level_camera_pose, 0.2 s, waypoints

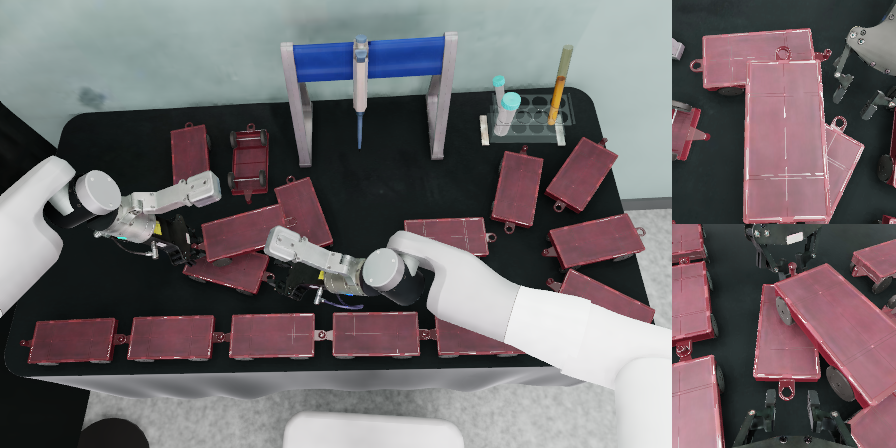R -160 816 261, -79 57 23, 28 0 96, 30. L -310 796 308, 33 94 9, 26 0 -96, 17. Camera 886, -6 92 40, 100 7 0
R460704315421557523528500596030 L423699327533594509526500404017

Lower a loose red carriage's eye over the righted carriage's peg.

R458705315421557523528500596031 L406699323533594508524500403000
